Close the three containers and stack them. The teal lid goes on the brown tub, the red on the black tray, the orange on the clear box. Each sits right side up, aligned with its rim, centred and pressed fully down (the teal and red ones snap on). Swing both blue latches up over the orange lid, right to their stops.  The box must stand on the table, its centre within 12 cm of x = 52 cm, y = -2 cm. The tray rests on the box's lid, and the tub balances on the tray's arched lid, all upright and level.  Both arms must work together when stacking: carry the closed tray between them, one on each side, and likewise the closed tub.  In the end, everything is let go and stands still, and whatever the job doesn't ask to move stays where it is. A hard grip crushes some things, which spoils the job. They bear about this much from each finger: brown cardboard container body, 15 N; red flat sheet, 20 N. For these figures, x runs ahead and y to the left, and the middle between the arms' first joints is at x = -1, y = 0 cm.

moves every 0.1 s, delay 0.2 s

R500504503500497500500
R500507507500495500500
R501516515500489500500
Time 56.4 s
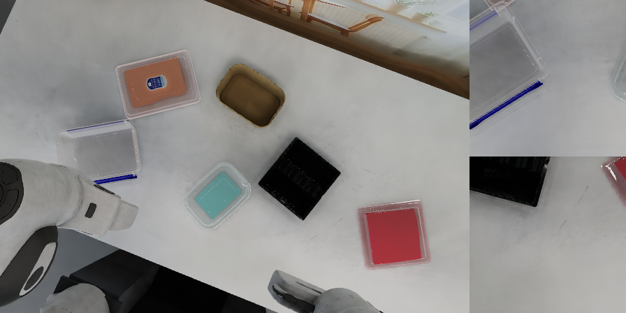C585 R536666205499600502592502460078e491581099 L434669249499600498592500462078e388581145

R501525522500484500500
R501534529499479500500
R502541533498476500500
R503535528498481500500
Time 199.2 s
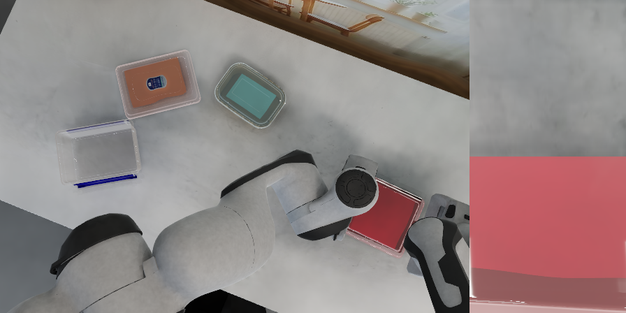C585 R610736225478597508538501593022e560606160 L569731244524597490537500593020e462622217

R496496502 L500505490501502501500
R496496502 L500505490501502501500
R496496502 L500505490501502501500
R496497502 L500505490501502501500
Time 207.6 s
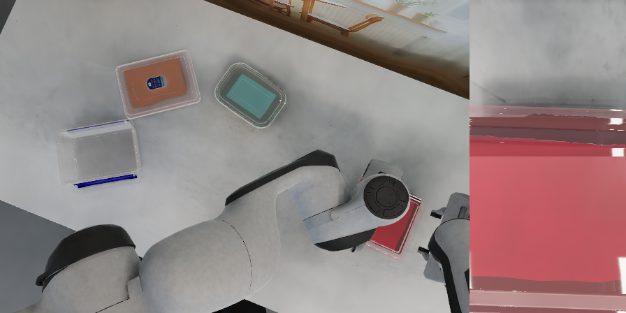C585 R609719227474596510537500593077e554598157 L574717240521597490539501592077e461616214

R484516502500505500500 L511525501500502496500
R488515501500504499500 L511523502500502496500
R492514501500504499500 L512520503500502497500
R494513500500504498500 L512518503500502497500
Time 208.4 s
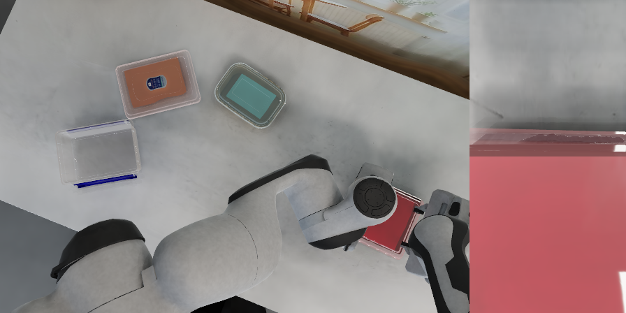C585 R604726229473596512539500592077e556600158 L573726239522597488540502591077e463621215

R499505505499503499500 L515510510501502497500
R499505504499503499500 L514509509501502497500
R499506504499503499500 L514508508501502497500
R499506503499503499500 L513508506500502497500
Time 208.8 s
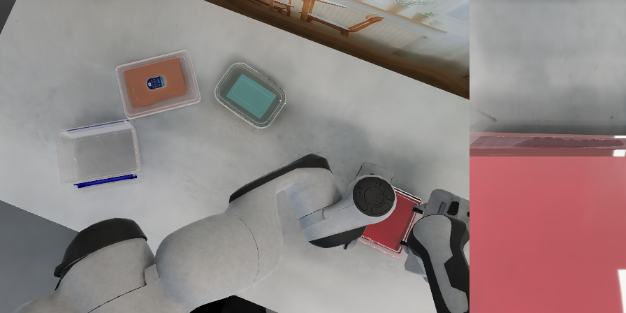C585 R604726229473596512539499592077e556600158 L574726240522597489540501591077e463622216

R499506502499503499500 L512508505500502497500
R499506502499503499500 L512508505500502497500
R499506502499503499500 L512508505500502497500
R499506502499503499500 L512508505500502497500
R499506502499503499500 L512508505500502497500
R500505502 L512508505500501497500
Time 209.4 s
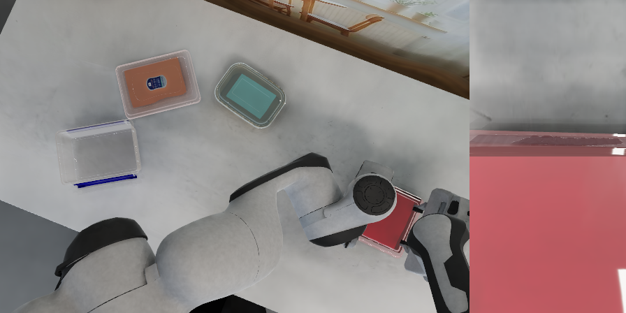C585 R604727230473596512539499592077e556600159 L574726241523597489541501591077e463622216

R499505501 L511508504
R498505500 L509507502
R498505500 L508506501
R497505499 L508506501
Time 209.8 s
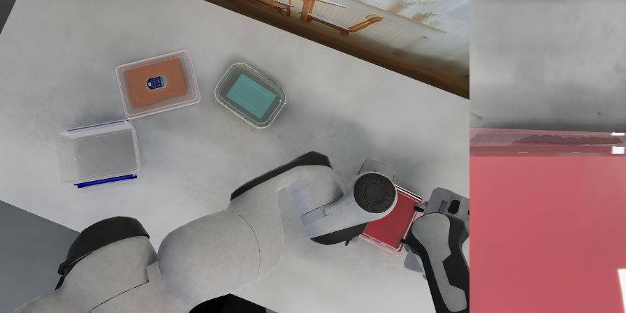C585 R605727230475596512541499591077e556600159 L575727242523597489542500591077e464623216

R497505499 L508506500
R497505499 L507506500
R497505499 L507506500
R497505499 L507506500
R497505499 L507507500
R497505499 L507507500
R497504499 L507506500
R497505499 L507506500
R497505499 L507506500
R496499499 L507501499
R496493498 L506495499
R500487495 L505488498
R504480492499500500500 L504482498500500500500
R513472486499500499500 L501475497
R523465480498500498500 L497470497501500502500
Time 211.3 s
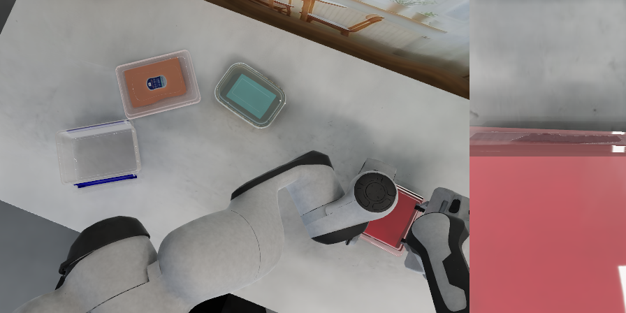C585 R605726230475596513542499591077e556600159 L576726242524596489542500591077e464623216

R528461477 L492468498501500503500
R530460475498499498500 L489467498501499504500
R521467480499498499500 L480473500501501505500
R512475484499496499500 L471481501501502505500
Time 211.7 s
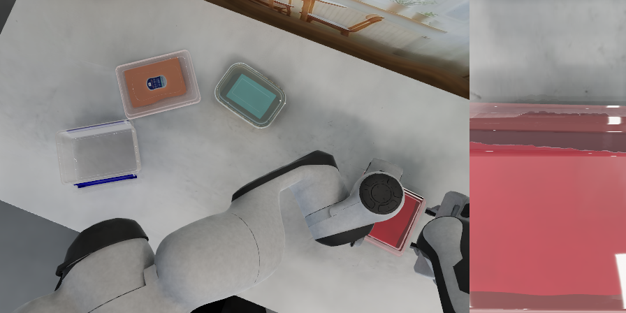C585 R611721227477597512544499590077e555599157 L578720242525596490543499590077e463621215

R505482489499496499500 L457487505501505505500
R501486491499496500500 L445491508501508505500
R501486491499496500500 L444491509501508504500
R501486491499496500500 L442489508501509504494
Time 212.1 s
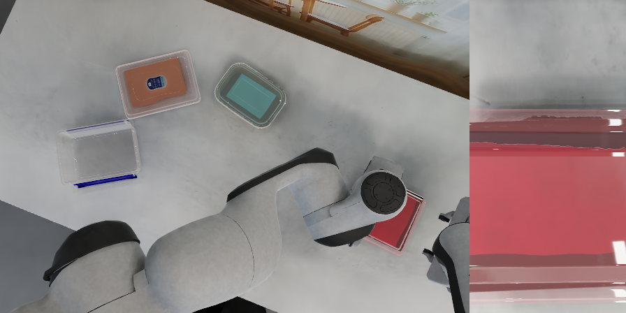C585 R614718225478597513545498589077e554597156 L572718243522597490546499589077e460617216

R501486491499496500500 L441488507502510503494
R501486491499496500500 L439488505502510503500
R501486491499496500500 L450489502502508502506
R502487492499496500500 L449489502502508502500
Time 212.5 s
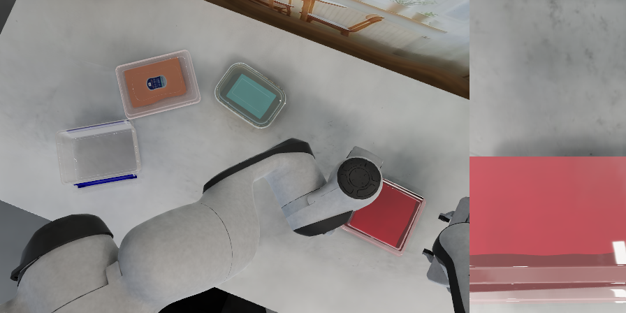C585 R614718225478597512544499590077e554597156 L559718248518598488553500585071e454611218

R501490494 L448490502502509502500
R500494497 L443490504502510502500
R499498499 L452490503502508502500
L449490504502508502494
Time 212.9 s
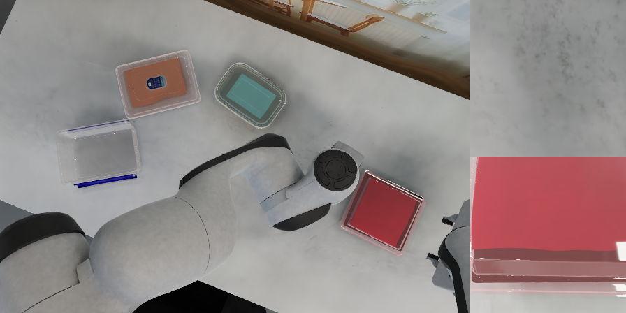C585 R615715223478597511542499591077e553596155 L548718251515598488560501580071e448606219

L448490503503509502494
L443491504503510502500
L452491501503507501500
L450491502503508501500
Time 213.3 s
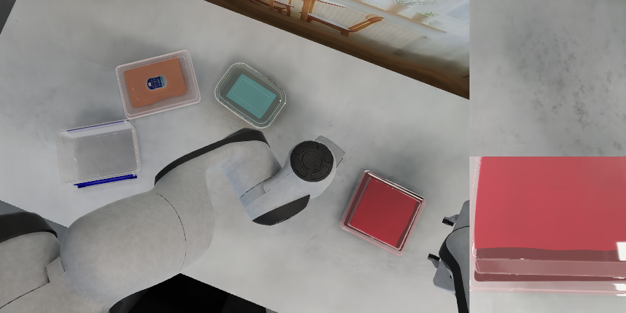C585 R615715223478597511541499591077e553596155 L536717254513598488566501575064e442601219

L447491502503509502500
L442492503503510502500
L452492502503507502500
L450492503503507502494
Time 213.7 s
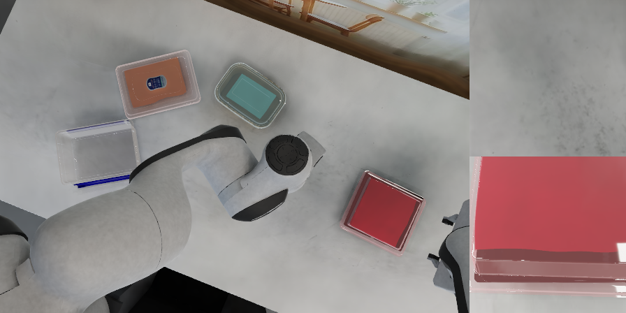C585 R615714223477597511541499591077e553596155 L525717257511599488572500569064e436597219

L448492502503508502494
L443492503503510502500
L452492501503508502505
L450492502503508502500
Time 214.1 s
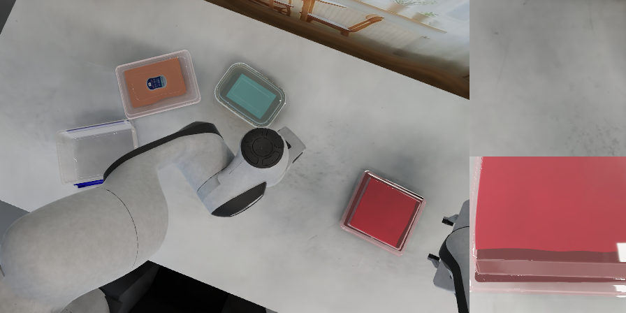C585 R615715223477597511541499591077e553596154 L514717260509599489577500564057e431594218

L449492501503509502500
L444493502503510502500
L453493500503507502500
L450493501503507502493
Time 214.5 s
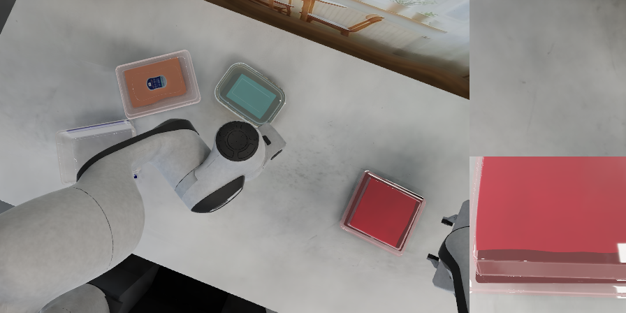C585 R615715223477597511541500591077e553596154 L502717264507599490582500557057e426591217

L449493501504508502493
L444494502504510502500
L453494499503508502505
L450494500503508502500
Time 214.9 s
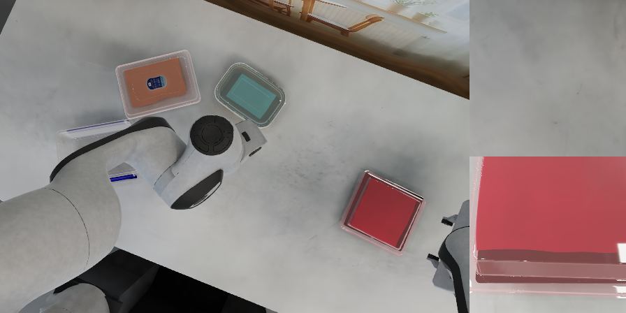C585 R615715223477597511541500591077e553596154 L491717267506599491586500550049e422588215

L449494500504508502500
L444494502504509502500
L453494499503507502500
L451494500503507502494
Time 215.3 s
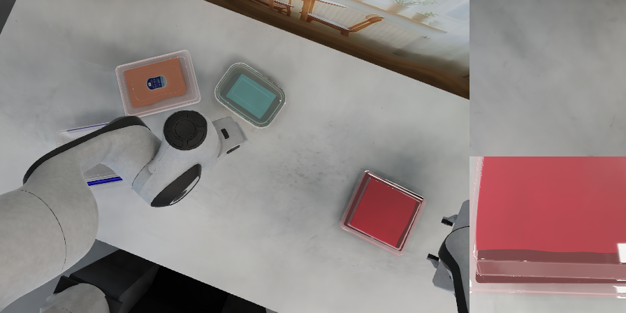C585 R615715223477597511541500591077e553596154 L481716269505600492590499544049e418586213

L449495500504508502494
L444495502504510502500
L452495499503507503505
L450495500503507503500
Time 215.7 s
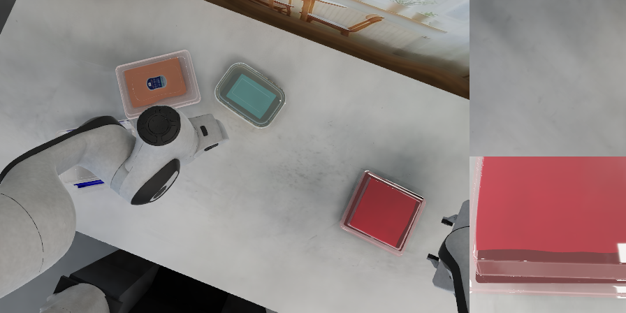C585 R615715223477597511541500591077e553596154 L469716273504600494593498536043e414584211

L449495500504508503500
L447496501504509502500
L453496499504507503500
L456496497503507503495
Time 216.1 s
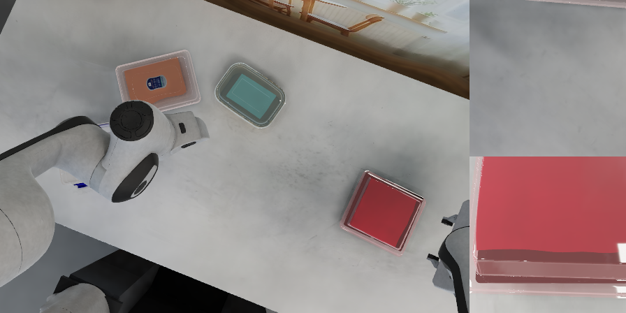C585 R615715223477597511541500591077e553596154 L457716276503600496596498528043e411583210

L462496496503506503495
L465496495503506503500
L468496495503505502500
L470496494502505502500
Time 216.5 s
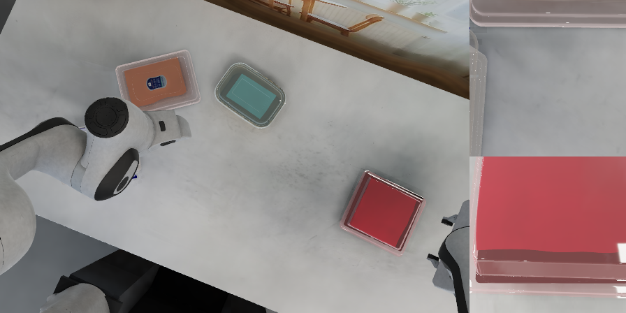C585 R615715223477597511541500591077e553596154 L448716278502600497597498523037e409582208

L475496493502504503500
L477496493502503503500
L479496492502502503500
L478496492502503502500
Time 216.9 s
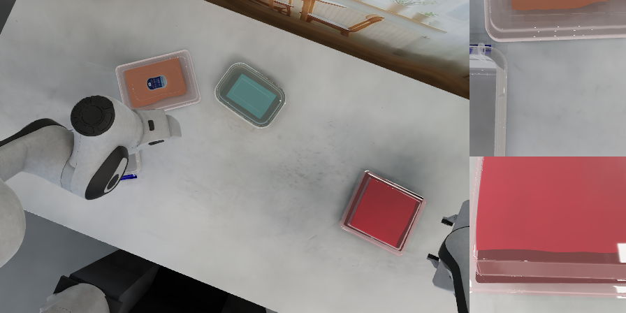C585 R615715223477597511541499591077e553596154 L444716279502600498598498519037e408582208

L477497492502503502500
L478497492502502502500
L481497491502501503500
L484497491501501503500
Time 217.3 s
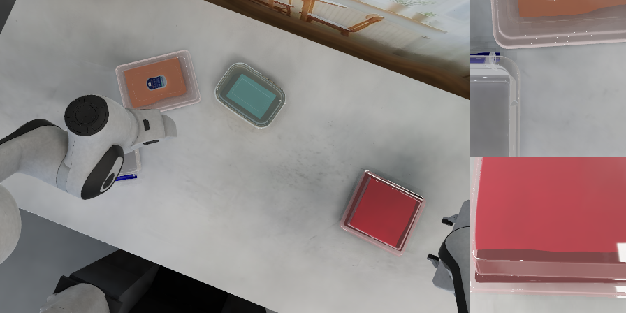C585 R615715223477597511541499591077e553596154 L442716280502600499598498517037e407582208

L487496490501501503500
L487496490501501503500
L487496490
L487496490
L487496490
L489496491
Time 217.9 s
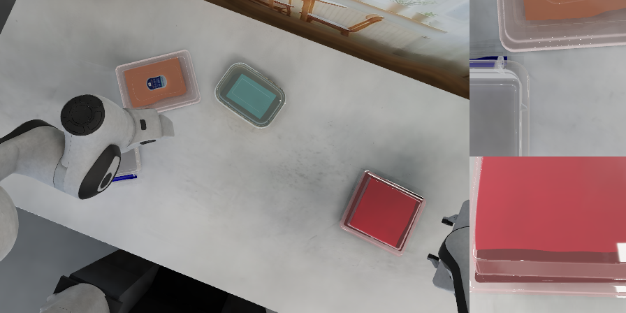C585 R615715223477597511541499591077e553596154 L440716280502600499599498517037e407581207

L492497493
L495498496
L498499498
hold
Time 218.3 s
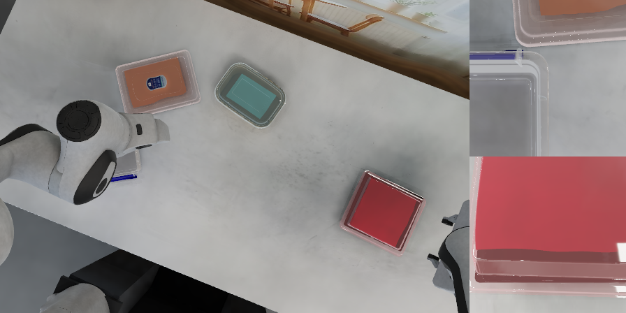C585 R615715223477597511541499591077e553596154 L437715278500600500599500516037e407580205

hold
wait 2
L499506501
L499510501
L500520501
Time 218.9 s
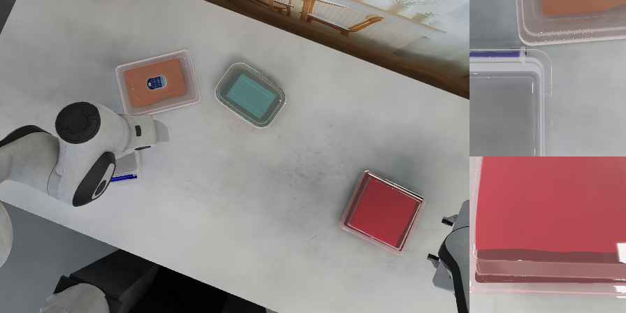C585 R615715223477597511541499591077e553596154 L437715278500600500599500516037e407580204

L501529501
L503535502
L506537502499498498500
L507533502499498498500
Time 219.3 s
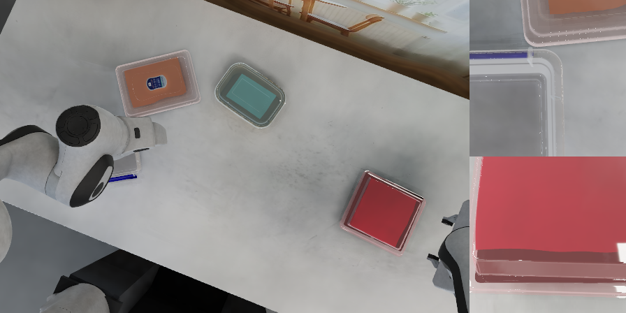C585 R615715223477597511541499591077e553596154 L435718277498600501599501514037e406581206

L508528503499498498500
L508519505499498499495
L508513506499497499495
L508508508500497499493
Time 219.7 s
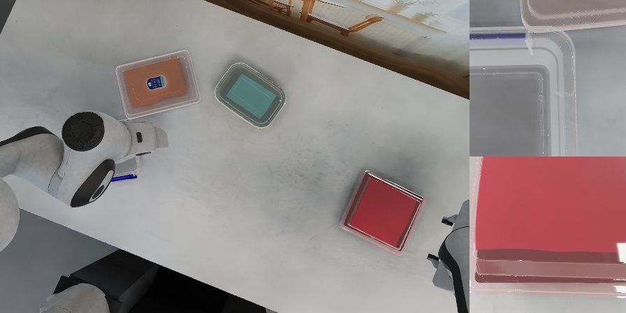C585 R615715223477597511541499591077e553596154 L435726276500600500599500514034e406584213

L507506508500498499493
L507506508500498500493
L506507507500498500494
L506507507499498500493
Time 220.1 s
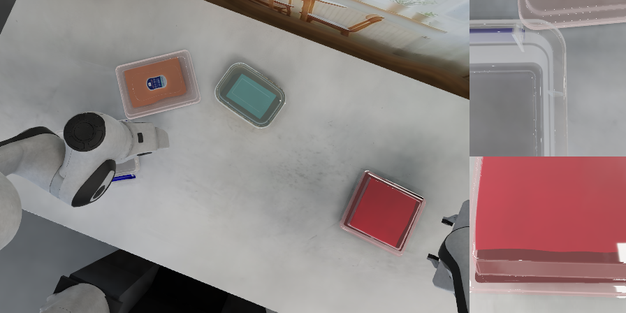C585 R615715223477597511541499591077e553596154 L435726276500600501599500515018e406585214

L507507506499498499494
L507507506499498499495
L507507506499498499495
L507507506499498499495
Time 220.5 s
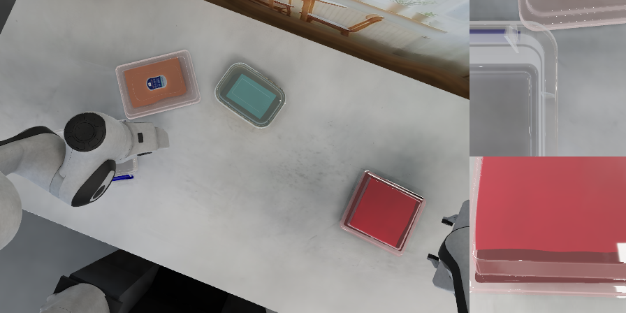C585 R615715223477597511541499591077e553596154 L435726276500600501599500515007e406585214

L507507506499498499495
L507507506499498499495
L507500506499498499506
L506494504
L516487501499496500500
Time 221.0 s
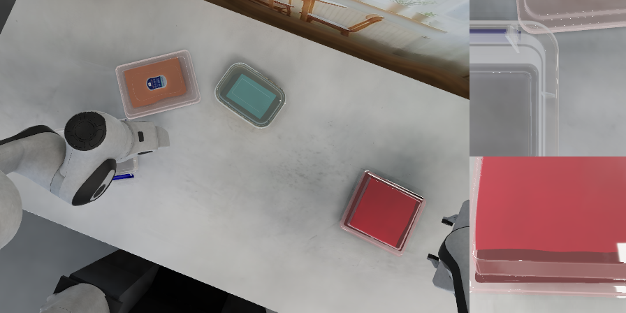C585 R615715223477597511541499591077e553596154 L436726277500600501599500516007e406585215

L526481498499493500500
L538480497499489500500
L546480496499487501500
L538483495499489502500
